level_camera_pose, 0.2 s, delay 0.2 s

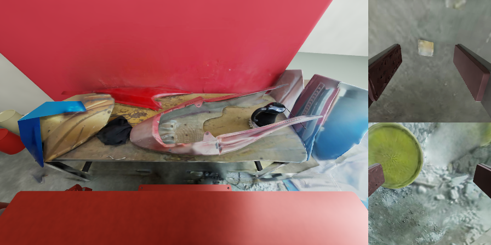R 666 946 -103, 15 98 10, 54 0 -84, 94. L -633 1040 77, -1 100 0, -18 -1 98, 54. Base. Camera 652, 0 79 61, 100 0 0
R666736224515598510554500416094 L342760269499600500482499598054 B500500500

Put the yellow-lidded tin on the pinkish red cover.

R658738233515598510554500416094
